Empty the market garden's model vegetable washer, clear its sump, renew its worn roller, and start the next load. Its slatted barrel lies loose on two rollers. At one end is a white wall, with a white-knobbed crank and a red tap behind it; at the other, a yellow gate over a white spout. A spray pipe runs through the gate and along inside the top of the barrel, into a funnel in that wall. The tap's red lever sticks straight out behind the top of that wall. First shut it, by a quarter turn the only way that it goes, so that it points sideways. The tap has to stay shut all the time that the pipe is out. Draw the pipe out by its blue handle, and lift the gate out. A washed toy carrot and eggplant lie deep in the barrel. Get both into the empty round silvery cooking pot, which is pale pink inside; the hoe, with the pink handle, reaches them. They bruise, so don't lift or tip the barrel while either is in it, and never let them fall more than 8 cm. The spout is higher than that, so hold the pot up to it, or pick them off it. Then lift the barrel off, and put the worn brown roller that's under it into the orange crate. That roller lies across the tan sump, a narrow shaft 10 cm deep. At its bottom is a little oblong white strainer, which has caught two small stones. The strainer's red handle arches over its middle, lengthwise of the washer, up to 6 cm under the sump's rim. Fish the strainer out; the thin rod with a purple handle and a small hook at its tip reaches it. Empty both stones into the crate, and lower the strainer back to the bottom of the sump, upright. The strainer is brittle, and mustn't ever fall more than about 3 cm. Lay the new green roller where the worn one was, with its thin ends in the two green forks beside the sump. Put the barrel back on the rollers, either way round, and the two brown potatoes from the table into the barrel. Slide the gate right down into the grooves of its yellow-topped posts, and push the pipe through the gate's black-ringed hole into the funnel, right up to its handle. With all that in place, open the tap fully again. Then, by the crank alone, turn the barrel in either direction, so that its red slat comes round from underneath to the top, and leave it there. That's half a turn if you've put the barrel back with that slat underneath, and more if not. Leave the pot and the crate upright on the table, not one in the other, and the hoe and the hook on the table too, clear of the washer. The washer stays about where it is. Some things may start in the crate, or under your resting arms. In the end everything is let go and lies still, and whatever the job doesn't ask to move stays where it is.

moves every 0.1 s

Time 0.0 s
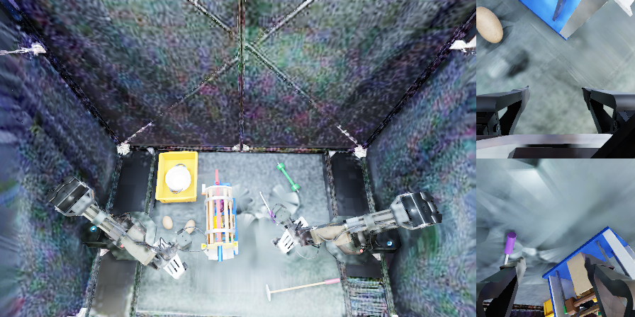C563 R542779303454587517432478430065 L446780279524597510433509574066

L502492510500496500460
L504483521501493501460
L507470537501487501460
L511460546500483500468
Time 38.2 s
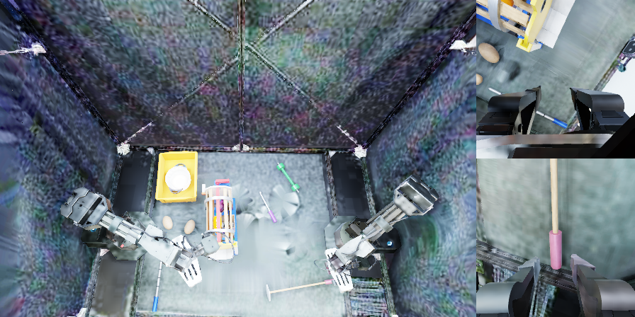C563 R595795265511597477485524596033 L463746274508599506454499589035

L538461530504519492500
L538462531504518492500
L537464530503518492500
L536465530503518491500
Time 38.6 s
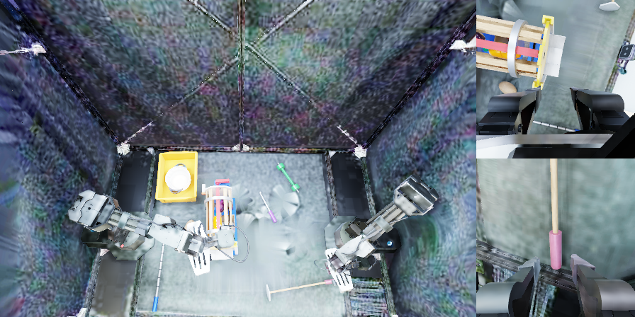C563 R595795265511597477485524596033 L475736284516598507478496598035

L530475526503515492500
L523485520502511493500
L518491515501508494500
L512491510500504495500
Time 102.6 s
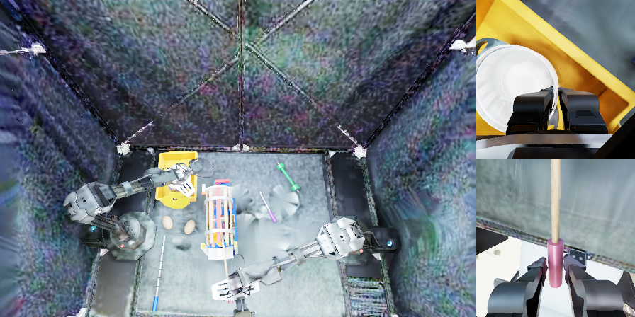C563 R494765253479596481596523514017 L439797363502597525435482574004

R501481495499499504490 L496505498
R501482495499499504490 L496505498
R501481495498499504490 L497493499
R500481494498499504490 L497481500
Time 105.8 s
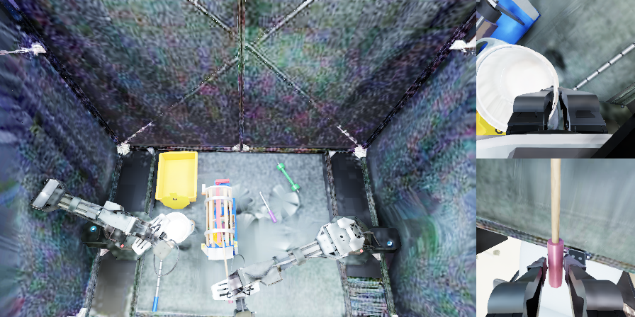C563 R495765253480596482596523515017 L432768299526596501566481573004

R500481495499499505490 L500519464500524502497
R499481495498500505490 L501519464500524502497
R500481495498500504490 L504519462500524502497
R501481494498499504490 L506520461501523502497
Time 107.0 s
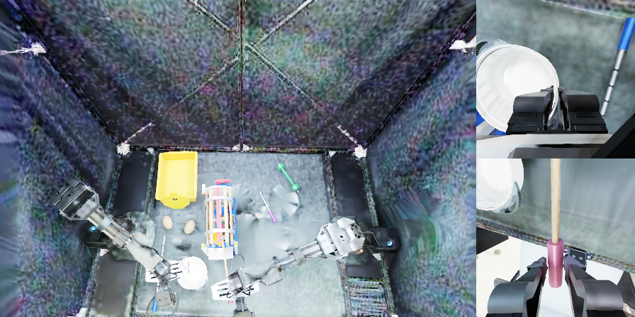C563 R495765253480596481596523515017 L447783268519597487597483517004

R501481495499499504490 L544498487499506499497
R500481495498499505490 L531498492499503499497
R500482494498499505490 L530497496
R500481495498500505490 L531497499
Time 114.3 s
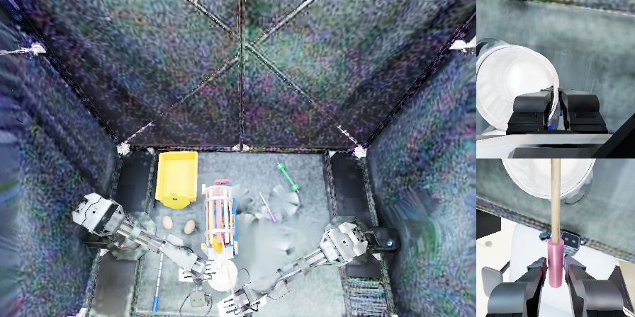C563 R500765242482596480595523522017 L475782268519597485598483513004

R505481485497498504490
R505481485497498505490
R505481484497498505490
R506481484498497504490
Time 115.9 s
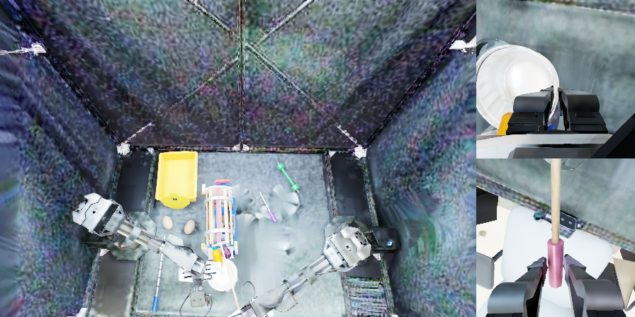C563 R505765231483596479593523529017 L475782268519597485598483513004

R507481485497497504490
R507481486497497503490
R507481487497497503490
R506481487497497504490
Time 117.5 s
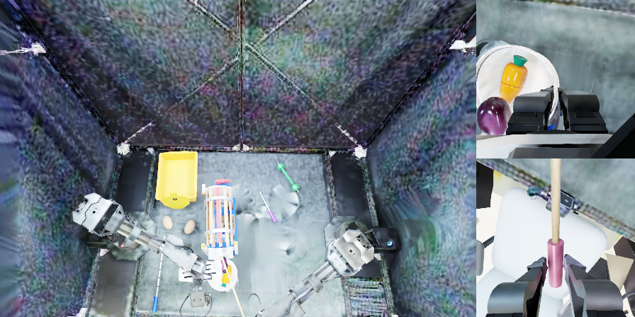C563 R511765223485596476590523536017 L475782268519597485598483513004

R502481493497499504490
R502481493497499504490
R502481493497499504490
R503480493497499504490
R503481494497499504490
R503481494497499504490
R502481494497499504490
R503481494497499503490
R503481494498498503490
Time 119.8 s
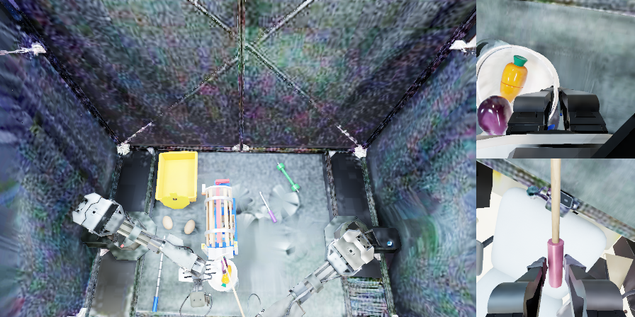C563 R512765223485596477590523537017 L475782268519597485598483513004

R505481488497496504490
R506481488496496504490
R507480487496496504490
R507481487496496503490
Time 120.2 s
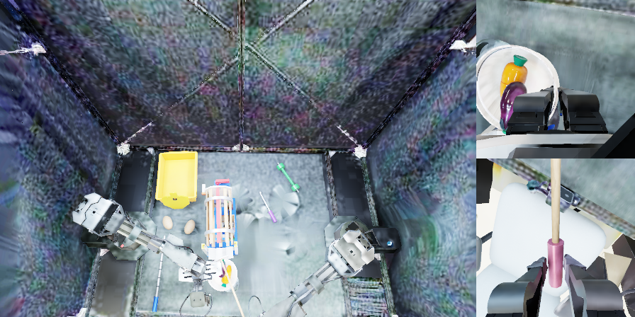C563 R513765220486596475589523539017 L475782268519597485598483513004

R507481490497496503490
R506481491497497503490
R503480493497498504490
R502481493497499504490
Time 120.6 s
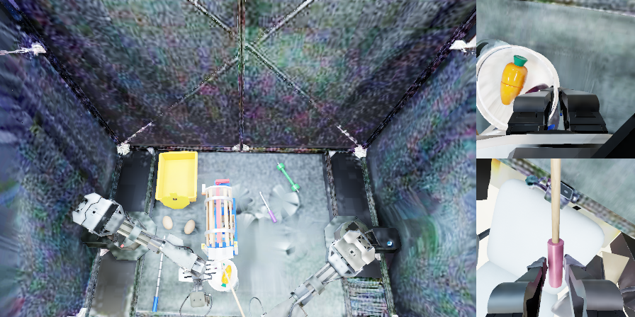C563 R514765220487596475588523541017 L475782268519597485598483513004

R502480494497499504490
R502481493497499504490
R502481494497499504490
R502481493497499504490
R502481494497499504490
R502481494497499504490
R502481494497499504490
R502481494497499504490
R502481494497499504490
R502481494497499504490
R503482495497499504490
R503482494497499503490
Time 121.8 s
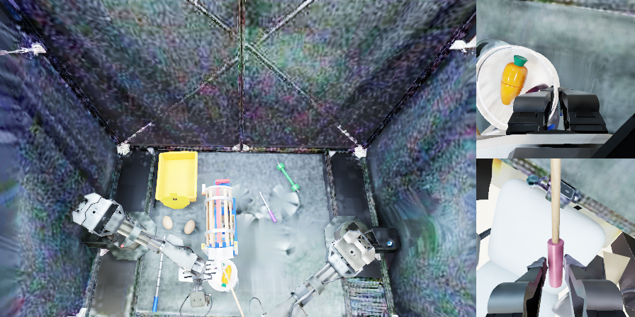C563 R513765219486596474588523541017 L475782268519597485598483513004

R503481495498499503490
R503481495497499503490
R502480494497499504490
R502480493497499504490
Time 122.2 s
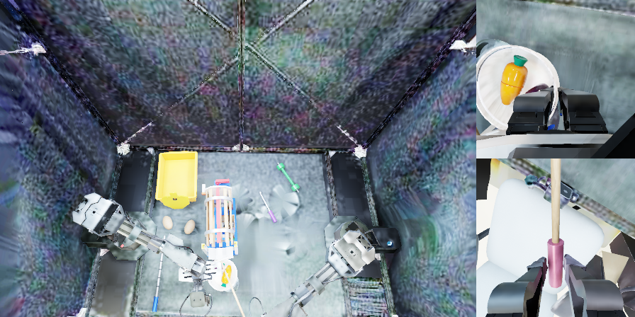C563 R514765220487596475589523541017 L475782268519597485598483513004

R501481494497499504490
R501480494497499504490
R502480494497499504490
R502480494497499504490
R502480494497499504490
R502480493497499504490
R512476489497499504490
R522470484497499504490
R535467485497499504490
R543464489497499505490
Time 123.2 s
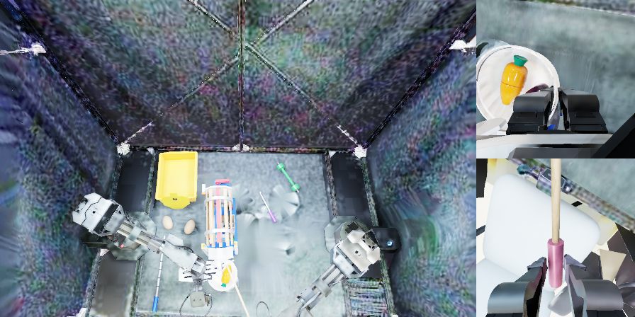C563 R521764217488596475589522541017 L475782268519597485598483513004

R542465493496499505490
R542471497497498505490
R542475501497498504490
R541478502498498504490
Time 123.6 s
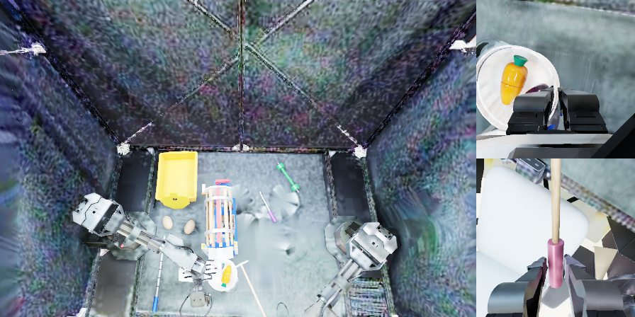C563 R535760217487596475588522542017 L475782268519597485598483513004

R540486507498496504490
R539493511499494504490
R538498514499494504490
R527495510499495503490
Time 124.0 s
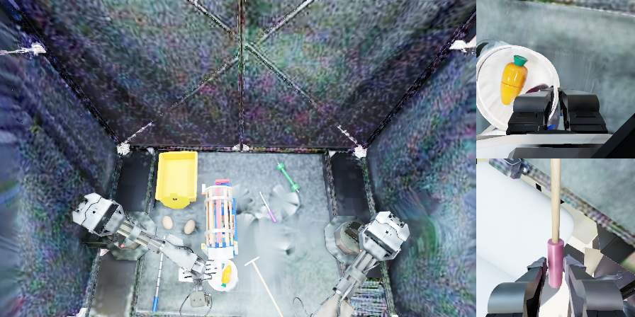C563 R547763221488597477585522547017 L475782268519597485598483513004

R526498510499494504490
R528502513499493504490
R533506515499492504490
R525500510498494503490
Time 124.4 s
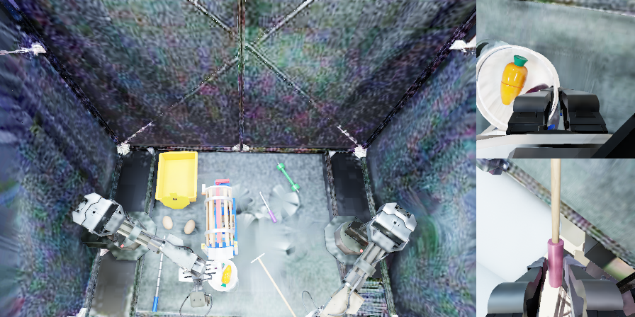C563 R556768226489597478582521553017 L475782268519597485598483513004

R525503511499494503490
R527506513499493503490
R532510516499492503490
R524505510498493503490
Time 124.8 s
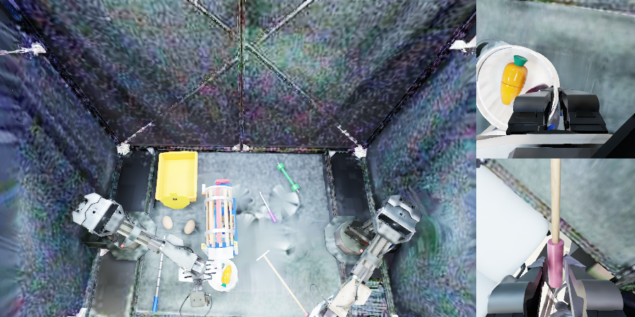C563 R565773232490597479578521559017 L475782268519597485598483513004

R523506511499493503490
R525510514499493503490
R530513516499492503490
R523508510498493503490
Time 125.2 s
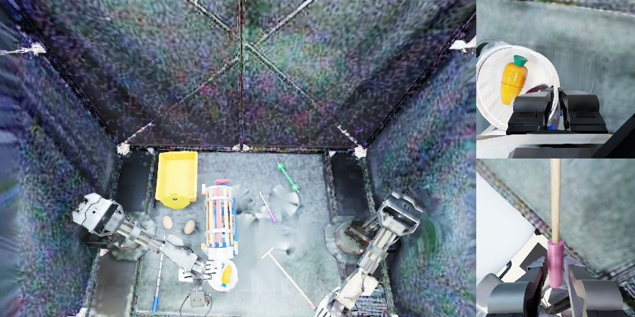C563 R574779238491597479573521565017 L475782268519597485598483513004

R522511510498493503490
R524515513499493503490
R528519515499492503490
R521513510499493502490
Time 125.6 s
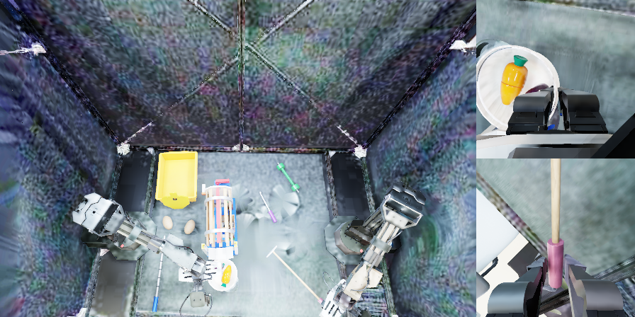C563 R582786243491597479568521570017 L475782268519597485598483513004

R516518507499494502490
R514525506499495502490
R513527505499495502490
R508527501498496501490
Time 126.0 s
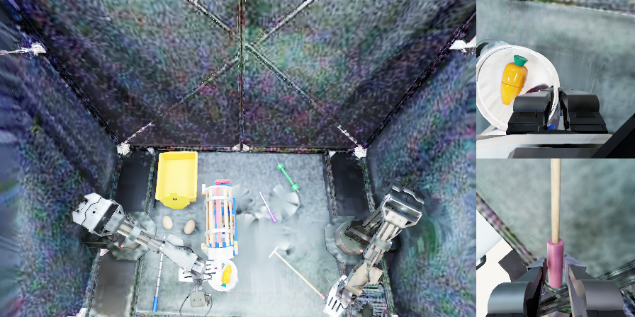C563 R586795246491597479565522573017 L475782268519597485598483513004

R503527499498498501490
R502517498 L500505492
R501506498 L501509485
R501500498 L506511476500498500497
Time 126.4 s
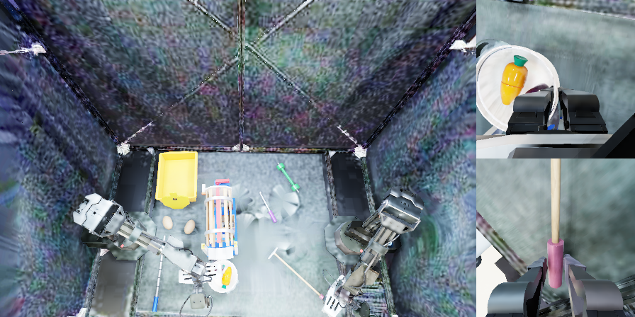C563 R587800246491597478564522574017 L475783266520597485598482513004

R501499498 L510511470500495501497
R501499498 L517507470500492500497
R501498498 L519504474500491500497
R501498498 L518502479501491500497
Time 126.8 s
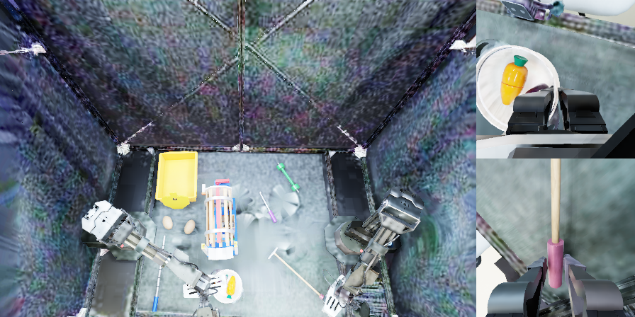C563 R587801246491597478564522574017 L480785256521597487596482523004

R501498498 L514506485501493500497
R501498498 L510509488501495500497
R501498498 L507510491500497500497
R501498498 L505510494
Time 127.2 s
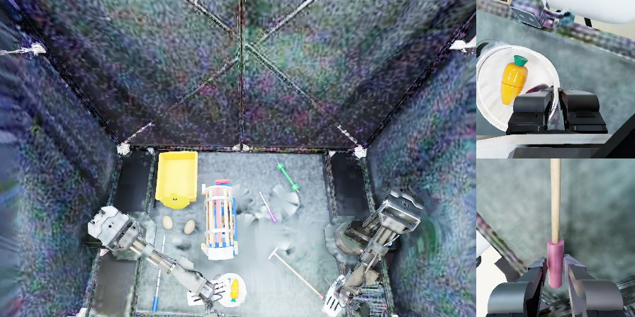C563 R587801246491597478564522574017 L483787253522597488594482528004

R501498498 L503509496
R500498498 L502509498
R500498498 L501509499
R500498499 L499510499
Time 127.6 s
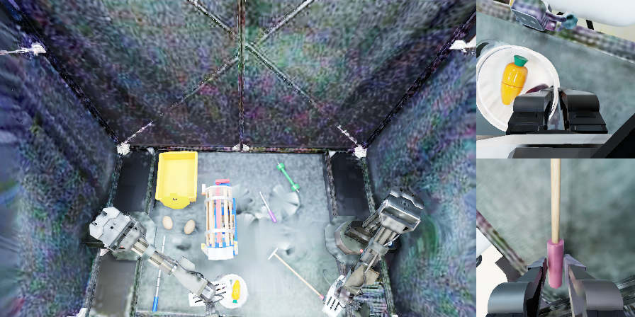C563 R587801245491597478564523574017 L484788252523597488594481529004

L499511500
L498511501
L497510501
L497508501
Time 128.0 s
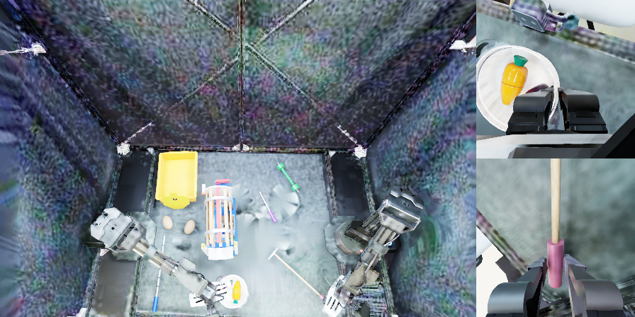C563 R587800245491597477564523574017 L484789252523596487594481529004

L497507501
L496507502
L497507501
L497506501
L497506501
L497506501
L497506501
L498505501
L498504501
L498504501
L498504501
L498505501
L498504501
L498504501
L498505501
L498505501
L498505501
L498503500
L498504501
L498504501
L498504501
L498504501
L498504501
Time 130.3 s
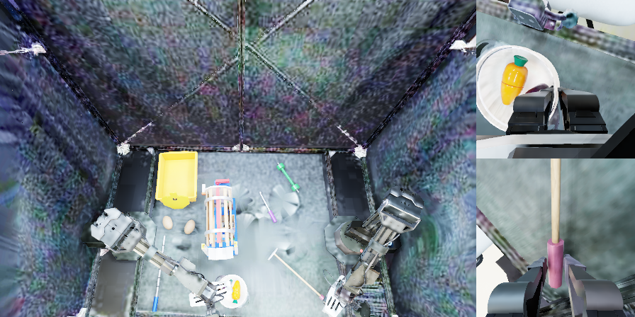C563 R587800245491597477563523574017 L484791252522597488594482529004

L498503500
L499502500
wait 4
R501507500 L499508500
R500511500 L499513500
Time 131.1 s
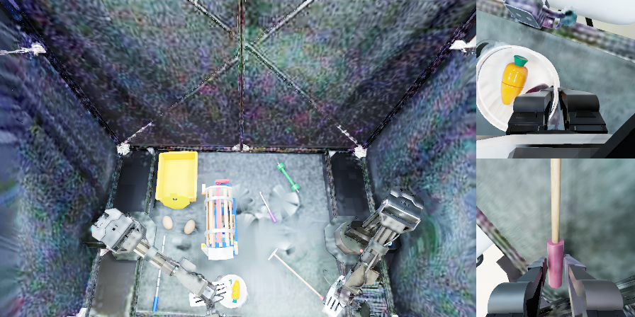C563 R587801245491597477563524574017 L484793252522597488594482529004

R500512500 L500512500
R501511501 L500511500
R502511502 L500510500
R502510502 L500510500
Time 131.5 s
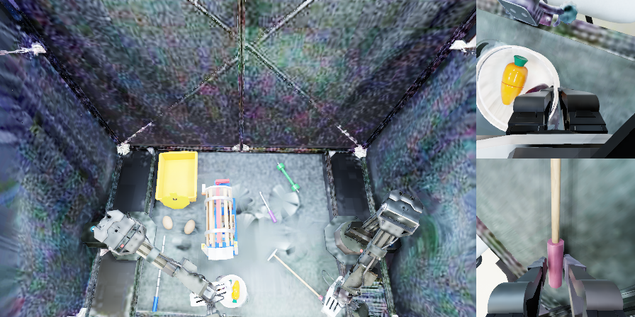C563 R587804245490597477564524573017 L483796252522597488594482529004

R501508502 L501506500
R501506501 L500506500
R502505502 L500507500
R502504502 L499508500
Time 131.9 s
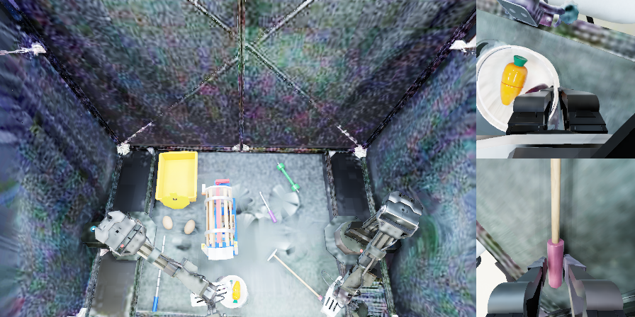C563 R587805245490597477563524574017 L484798252523597488594481529004

R502503502 L499508500
R502503502 L498508501
R502503502 L498507502
R502503502 L498507502
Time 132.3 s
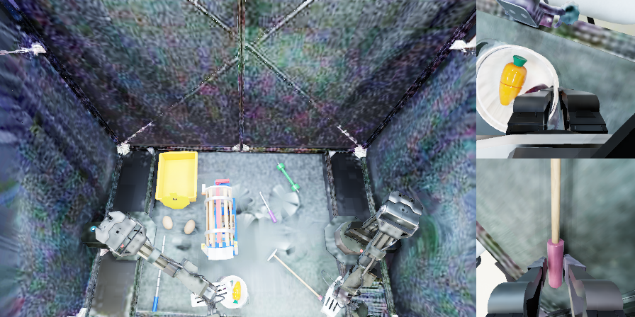C563 R587805245491597477563524574017 L484798252523596488594481529004

R502502502 L498506502
R502503502 L497507502
R502502502 L497507502
R501502501 L497507502
R502502502 L498506502
R501501501 L498506502
R501502501 L497507502
R501502501 L498506502
L497506502
R502502502 L498506502
R502502502 L497506501
R501501501 L498506502
L498506502
L498506502
L498506502
L498506502
L497506501
L497507502
L498506502
L498506502
L498506502
R501501501501500500514 L498506502501499502519
R501501501501500500511 L498506502501499502519
R501501500500500500509 L497506502501500502514
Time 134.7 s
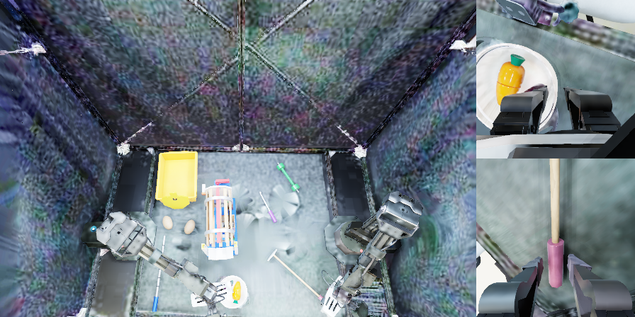C563 R587805245491597477564524573026 L484800252522597488594482529020

L499502501
hold
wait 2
R502488503
R505476505
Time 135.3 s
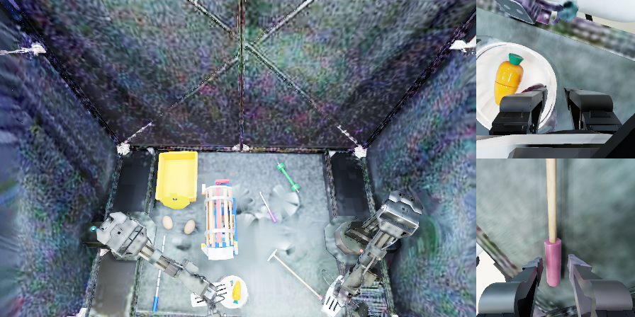C563 R588804246491597478564523573027 L484800252522597489594483529021

R503466508500503501500 L498488500
R500463508499506501500 L497476499
R494470508498510502500 L498461500
R489478508497514503500 L499451501498501497500
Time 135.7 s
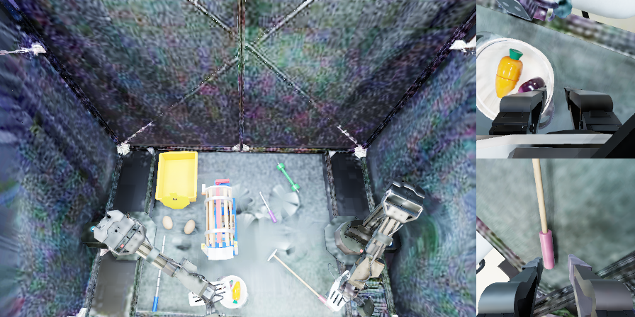C563 R589795251490597479570522568027 L481794253519598490595485529021

R487485507497514503500 L500454502498501497500
R487489507497514503500 L501457509498502497500
R488492508497514502500 L502457516499503497500
R488494510498514502500 L503455521498502496500
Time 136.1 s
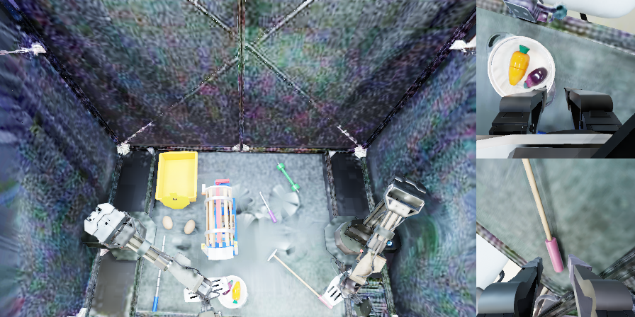C563 R586792253485596478580525554027 L480782256519597489595484525021

R490496508499510502500 L505465517498501496500
R490496507499510502500 L504466518498501496500
R490496509498512502500 L503464520499503497500
R488496510498514502500 L503459526499503496500
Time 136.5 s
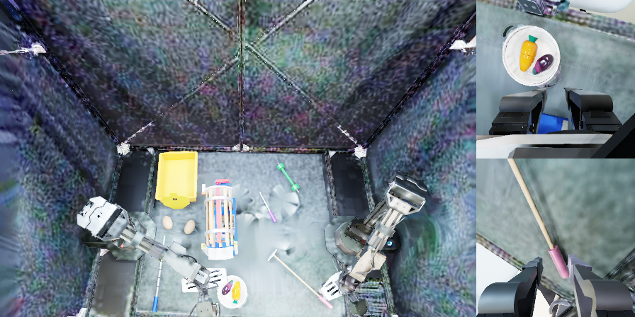C563 R584791256481596479587527542027 L480772263521597488596482522021

R490497507499510502500 L504468520498501496500
R490497508499510502500 L504469520498501496500
R490496509498512502500 L502466522498503496500
R488496511498514502500 L502460528499503495500
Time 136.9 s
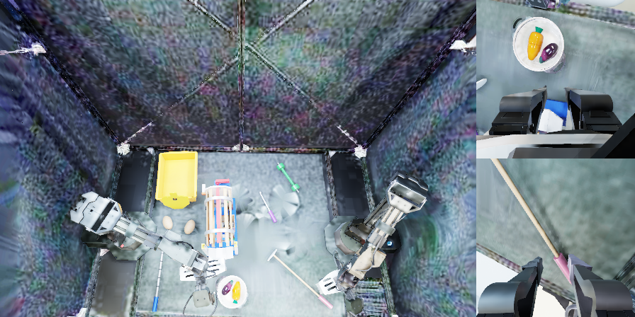C563 R582790259477595480591528530027 L479763270522597486596480518021

R490496508499510502500 L503469521499501496500
R490497508499510502500 L502472522499501496500
R490496509498512502500 L501470524499502496500
R489496511498514503500 L501465531498502495500
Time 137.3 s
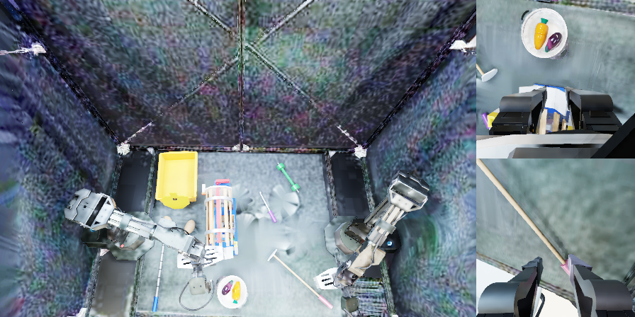C563 R580790262473595482594530516027 L479755278524596485596478515021

R490496508499510503500 L502473524499501496500
R490497508499510503500 L501476525499501496500
R489496510498512502500 L499476528500502496500
R488496512498514503500 L499471536500502495500
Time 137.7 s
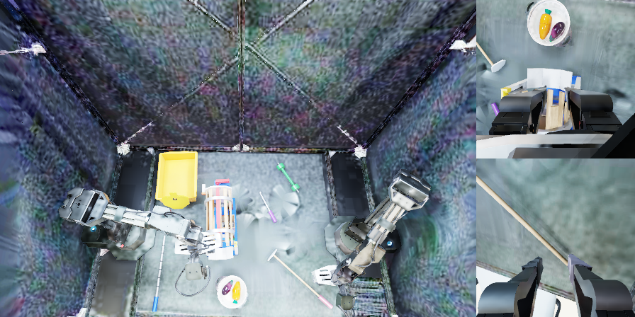C563 R578789265469594484595531503027 L478748288527595485596475512021

R490496509499510502500 L500478527499501496500
R490497508499510503500 L499481528500501497500
R489496509498512503500 L499482532500502497500
R488495511498514503500 L498480539501501496500
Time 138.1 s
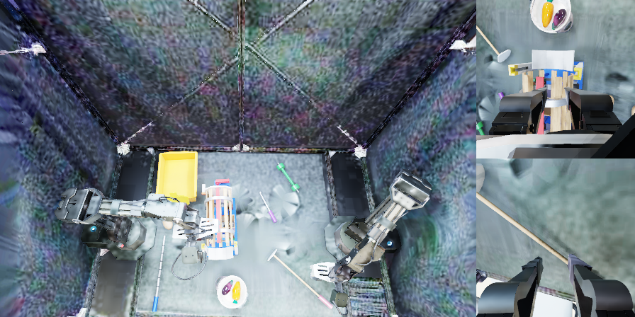C563 R576789268466593487594533489027 L477742298528595484596473509021

R490496509498510503500 L499484529500500496500
R490497509499510503500 L499486529500500496500
R489496510498512503500 L499487533501501496500
R488496512498514503500 L498486541501500496500
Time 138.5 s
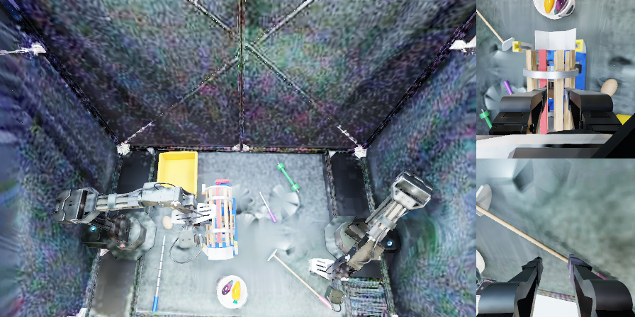C563 R574788271462592490591534476027 L476739309531594485595470507021

R490497509499510503500 L499489529500500496500
R488496511498512504500 L502497525500500497500
R486496515498517504500 L505504525501501497500
R484495518497521505500 L507515520
